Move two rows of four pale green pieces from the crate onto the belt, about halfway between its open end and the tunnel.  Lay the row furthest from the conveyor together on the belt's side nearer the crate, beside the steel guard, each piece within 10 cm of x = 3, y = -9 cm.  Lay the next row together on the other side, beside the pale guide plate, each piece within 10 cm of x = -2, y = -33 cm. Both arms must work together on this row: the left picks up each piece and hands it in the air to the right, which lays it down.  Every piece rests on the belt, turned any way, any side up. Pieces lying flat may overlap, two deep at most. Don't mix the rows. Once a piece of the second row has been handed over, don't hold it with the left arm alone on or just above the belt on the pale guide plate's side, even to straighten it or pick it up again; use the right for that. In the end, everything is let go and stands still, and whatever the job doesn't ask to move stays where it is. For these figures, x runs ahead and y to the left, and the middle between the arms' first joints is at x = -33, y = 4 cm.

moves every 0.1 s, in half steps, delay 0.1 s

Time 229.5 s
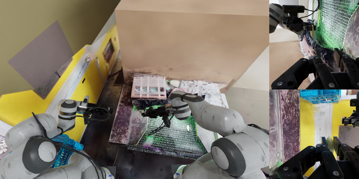C552 R509722363407537498463407502018e589616278 L453709365595532501468595500031e405621266

R559530497497500475490 L434492476501502526500
R561532497497502475490 L435496474499502526500
R559530495497502475490 L436496477499502526500
R559528495497502475490 L438496475499504524500
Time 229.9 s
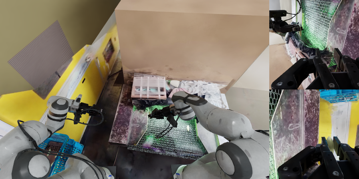C552 R522728363415553498447416505018e592616274 L439708361587549500451587501031e404622256

R561530497497500473490 L437498473501504524500
R561530495497500473490 L437498471501502524500
R561528495497502475490 L437496471501502524500
R561528495497502473490 L437500469501502522500
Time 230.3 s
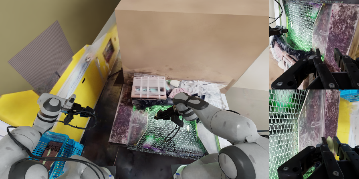C552 R535734363427568498432427507018e593616271 L426708356577564499436577503031e405623249

R561530495497502473490 L437502469499502522500
R559530497497500475490 L439502467501504522500
R561530495497500475490 L439502467501504522500
R561530497497502473490 L439504467502502520500
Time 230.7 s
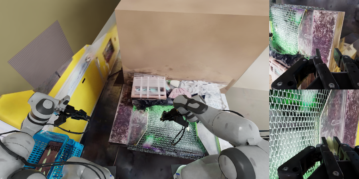C552 R547741362440580497420441510018e592616269 L413708350566576498425566505031e408624242

R561530497497502473490 L438506465502502520500
R561532497497502473490 L438506465504504521500
R563532497495502475490 L442506465502504520500
R561530497495500473490 L442506465502502520500
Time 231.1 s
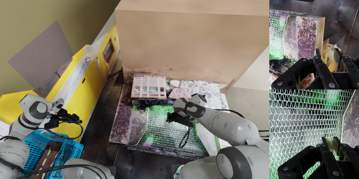C552 R560747362456590496411457512018e591616269 L399709343554584499416554508031e410626237

R563530497497500473490 L442508463504502521500
R563528499497502473490 L442510463504502519500
R561532497497502475490 L442510461504504519500
R563534499497502473490 L440510465504504519500
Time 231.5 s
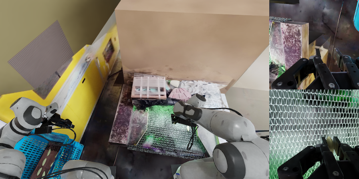C552 R573753361473596494404474514018e589616272 L387711335542591500410542510031e413628231

R563532497497502473490 L442510465504502519500
R559538495497500477490 L444512463504502519500
R553546496498500482490 L442512463504504519500
R553550496498500482490 L442510465502504518500
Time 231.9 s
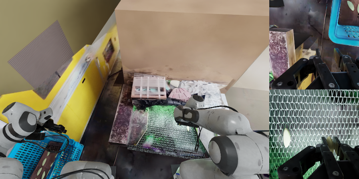C552 R586760361489599492402491515018e588616278 L374713328529596502405529513031e416630226

R543552495498500486490 L442512463502502516500
R533552496499500492490 L442516463504502517500
R529556495501500494490 L444518463504502517500
R523546497 L448524464504502515500
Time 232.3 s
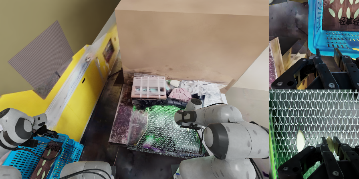C552 R594771360498600491401499516018e588617288 L362716321518598503403517515031e419631223

R515534496 L448530464502502514500
R510526497 L448532464503500512500
R506522499 L454536464501500510500
R502516500 L458542467501500508500
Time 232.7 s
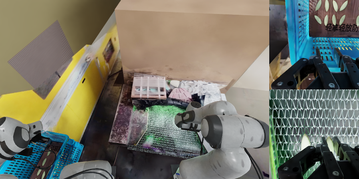C552 R597778359499600491401501516018e588619296 L351722313509599505402508516031e422632220

R500510500 L457546469501500506500
R500508500 L459548469502498504500
R500508500 L462550467
R500506500 L465552470500498504500
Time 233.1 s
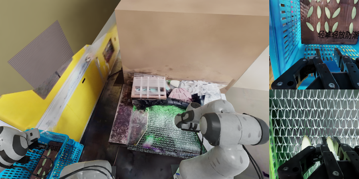C552 R597780359499600491401501516018e588620299 L343731306506600506401505515031e421632221

R498504500500500500514 L465552472
R498502500500500500513 L465554472500498502500
R498502500500500500513 L465554472
R500502500500500500506 L463552472500498502500
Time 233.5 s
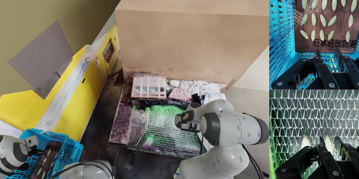C552 R597780359499600491401501516028e588620299 L336742299505600506401504513031e417630225

L463552472
L463552472500498502500
R500488500 L463552472500496502500
R500472500 L461552471
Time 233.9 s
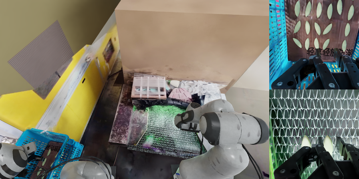C552 R597780359499600492401501516032e588620298 L329753293504600506401503511031e411629229

R498462498 L463552472500496502500
R496452500496498502500 L461552471
R494446503494498503500 L461554471500496502500e451530488
R493440509494498503500 L461552473500494500500e452536482
